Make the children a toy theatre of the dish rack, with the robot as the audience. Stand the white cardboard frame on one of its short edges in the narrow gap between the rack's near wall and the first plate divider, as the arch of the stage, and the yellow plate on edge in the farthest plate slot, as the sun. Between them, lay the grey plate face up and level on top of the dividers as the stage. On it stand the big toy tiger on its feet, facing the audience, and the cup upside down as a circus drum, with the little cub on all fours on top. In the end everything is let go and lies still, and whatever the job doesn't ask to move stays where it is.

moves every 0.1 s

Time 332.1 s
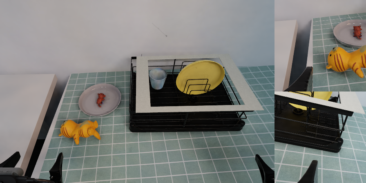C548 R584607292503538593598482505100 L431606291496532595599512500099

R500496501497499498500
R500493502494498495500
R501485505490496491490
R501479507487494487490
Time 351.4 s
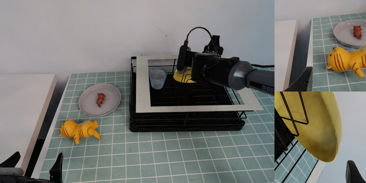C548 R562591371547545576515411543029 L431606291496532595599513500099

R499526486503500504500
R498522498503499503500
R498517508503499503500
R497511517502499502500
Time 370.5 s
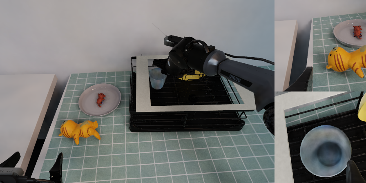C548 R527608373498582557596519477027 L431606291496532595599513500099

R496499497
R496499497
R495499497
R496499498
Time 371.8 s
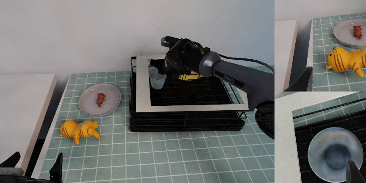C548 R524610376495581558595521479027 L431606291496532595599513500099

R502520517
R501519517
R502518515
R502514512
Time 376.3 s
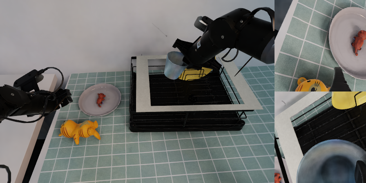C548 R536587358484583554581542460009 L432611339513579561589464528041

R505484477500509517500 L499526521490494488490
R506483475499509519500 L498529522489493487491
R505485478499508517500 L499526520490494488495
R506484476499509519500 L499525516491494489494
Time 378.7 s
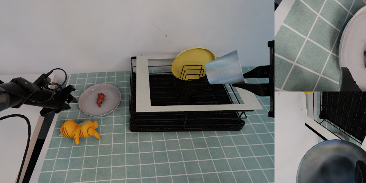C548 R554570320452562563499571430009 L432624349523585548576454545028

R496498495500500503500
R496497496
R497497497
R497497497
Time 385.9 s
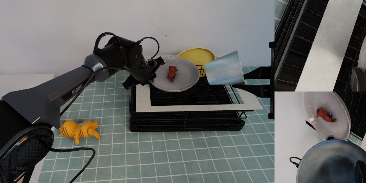C548 R553569319451560563497571430009 L509602354530585544583454532002

L542502500
L538501500
L535501500
L531500500
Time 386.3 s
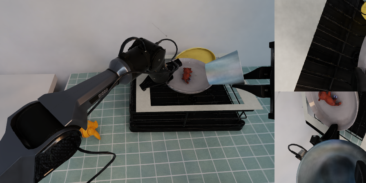C548 R553569319451560563497571430009 L522604353531585544583454531002

L526500501
L522499500
L515498500
L512498501
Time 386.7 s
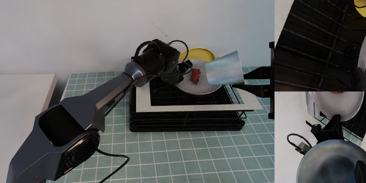C548 R553569319451560563497571430009 L529605353530585543583454531002

L510497501
L510497501
L509497500
L509497500
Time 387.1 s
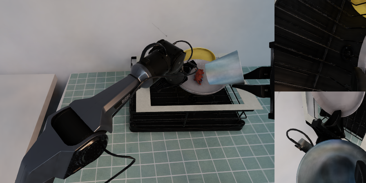C548 R553569319451560563497571430009 L533606353530585543583454531002

L509497500501500499497
L509497500
L506496500
L503496500
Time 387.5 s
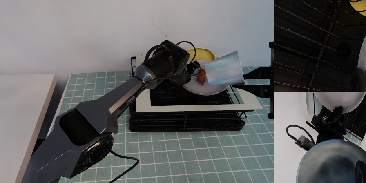C548 R553569319451560563497571430009 L535606353531585543583454531002

L501495500
L500495501
L500495501
L500495501
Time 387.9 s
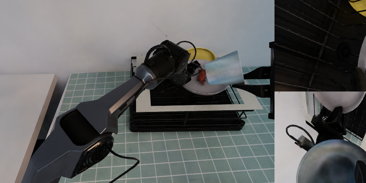C548 R553569319451560563497571430009 L535606353531585544583454531002

L500496500
L500497500
L500498500
L500498500
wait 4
L500503499500501501497
L500507499500502502497
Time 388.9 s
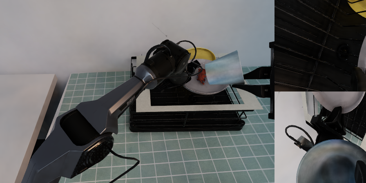C548 R553569319451560563497571430009 L535606354530585544583454531002

L500510499500503502497
L500511499500503502497
L500510500501503502497
L501508501
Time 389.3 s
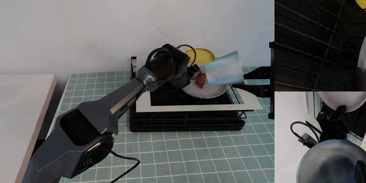C548 R553569319451560563497571430009 L535610353529586542585457530002

L501508501
L501505501
L501501501
hold
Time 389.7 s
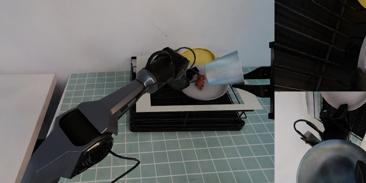C548 R553569319451560563497571430009 L535611353529586543585456529002

hold
hold
L501500501501501500515
L501499501501501500515
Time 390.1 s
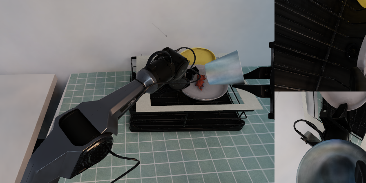C548 R553569319451560563497571430009 L535611353529585543585456529005

L500500500500501500511
L500501500
L499503499
L499503499
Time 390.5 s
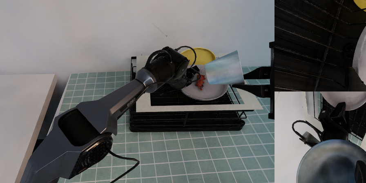C548 R553569319451560563497571430009 L535610353530585544585456528016

L499503499
L499503499
L499503500
L499503500
L499502500
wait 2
L500502500
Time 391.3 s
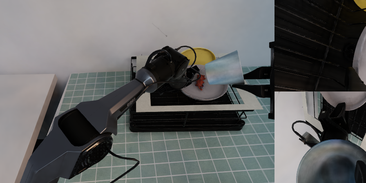C548 R553569319451560563497571430009 L535610353530585544585456528016

L500503500
L500503500
L500502501
hold
hold
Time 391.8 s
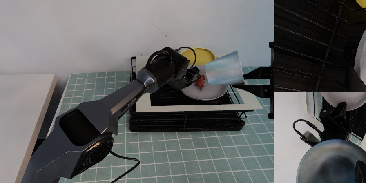C548 R553569319451560563497571430009 L535611353530585543585456528016

hold
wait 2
L497490496
L494480491
L490465484499499498500
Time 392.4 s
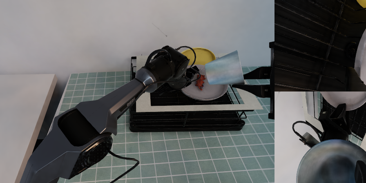C548 R553569319451560563497571430009 L534610353529586543586457528016

L488451478498498496500
L492454476494495490511
L496462476490492486511
L498471477488490484513
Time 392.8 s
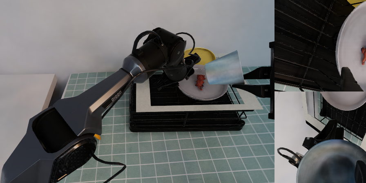C548 R553569319451560563497571430009 L532595346535585540581451533026

L498475477486490483508
L497475479486489483511
L498473479486489483508
L499472479487489482512
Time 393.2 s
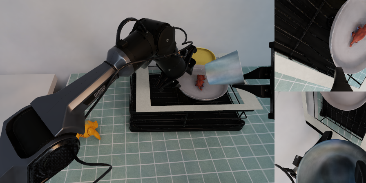C548 R553569319451560563497571430009 L532586340547583531564444553042

L498473479487490482509
L499472480487490482512
L500471481487490482508
L500470481487489481511
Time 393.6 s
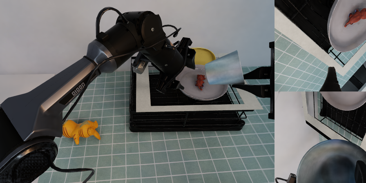C548 R553569319451560563497571430009 L531578333558578525547443568056

L500470481488489481508
L500470481488488481512
L500470482488489481508
L500470482487489481512
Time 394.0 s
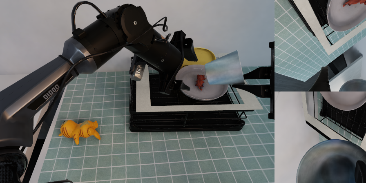C548 R553569319451560563497571430009 L531569327569569522527447581070

L500470482487489481508
L499471483488489482511
L499471483488489482508
L499475486490490485508
